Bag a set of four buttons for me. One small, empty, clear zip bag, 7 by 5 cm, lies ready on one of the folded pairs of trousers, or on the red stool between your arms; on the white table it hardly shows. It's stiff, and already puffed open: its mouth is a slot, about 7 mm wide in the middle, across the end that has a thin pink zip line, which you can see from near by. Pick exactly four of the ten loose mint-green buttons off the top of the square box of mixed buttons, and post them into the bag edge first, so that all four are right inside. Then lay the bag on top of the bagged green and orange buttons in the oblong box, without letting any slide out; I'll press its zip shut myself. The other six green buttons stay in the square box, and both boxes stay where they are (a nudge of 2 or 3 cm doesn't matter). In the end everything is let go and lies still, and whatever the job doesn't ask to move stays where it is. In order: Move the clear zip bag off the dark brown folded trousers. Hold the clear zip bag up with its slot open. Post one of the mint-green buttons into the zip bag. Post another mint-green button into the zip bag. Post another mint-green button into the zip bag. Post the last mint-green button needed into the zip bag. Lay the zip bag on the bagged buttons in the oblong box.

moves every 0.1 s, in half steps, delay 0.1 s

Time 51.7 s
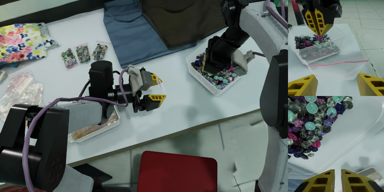C564 R524661349458591492483484403007 L491656331595526520521498402049

R535478512512494481517
R548478522518484468517
R559478531523476458510
R562486535522470452500
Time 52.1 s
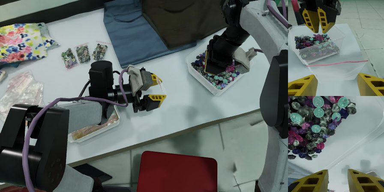C564 R528659352466594496486491401024 L491656331595526520521498402049

R563500530516466448500
R565512528512464445500
R565520526510464445500
R563520526510468449500
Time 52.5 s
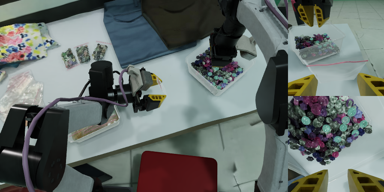C564 R534660356487599500501500400024 L491656331595526520521498402049

R554512522509476459500
R544510523508478463500
R537510525510478467500
R533510524510480469500
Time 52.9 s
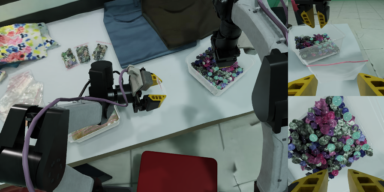C564 R538663357502600501512501401024 L491656331595526520521498402049

R528512519507484475500
R527516513504490480500
R525522509502492482500
R525526509502492484500
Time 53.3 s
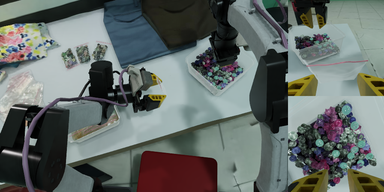C564 R539664359508600504518503402024 L491656331595526520521498402049

R521520511504494486500
R519512510503496488500
R517506510503496488500
R517504508503496490500
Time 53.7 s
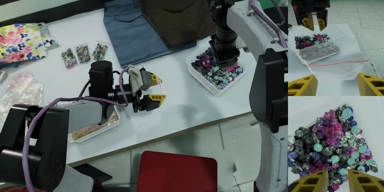C564 R540666359510599505519503402024 L491656331595526520521498402049

R515504506501496490500
R515504506501498490500
R514502504501498492500
R510502503501498494500
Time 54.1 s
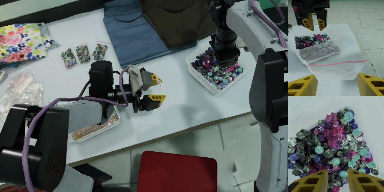C564 R541667360513599505520502402024 L491656331595526520521498402049

R506500503
R504500500
hold
hold
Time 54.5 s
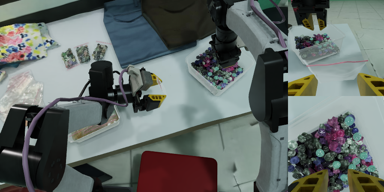C564 R542667360515599506521503402024 L491656331595526520521498402049

hold
R490506501
R478510501
R476524501
R475532503
R482534502
